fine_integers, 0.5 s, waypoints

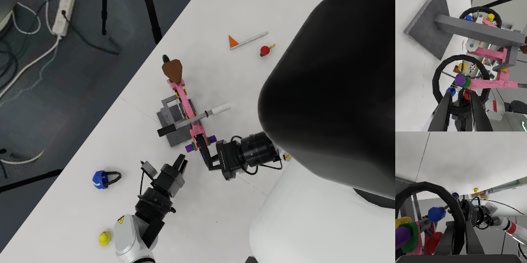R 165 64 137, 56 72 -40, -69 68 24, 17. L 243 105 131, 16 -95 -27, 32 -21 92, 31. Camera 187 109 928, 9 -13 -99, -82 -57 0
16457,6381,13662,-6481,19595,7496,1705,24287,10509,13141,17956,4135,-831,3119

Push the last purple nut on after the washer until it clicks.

18227,5023,17100,-3332,21962,12316,0,24290,10534,13131,17963,4139,-832,3162
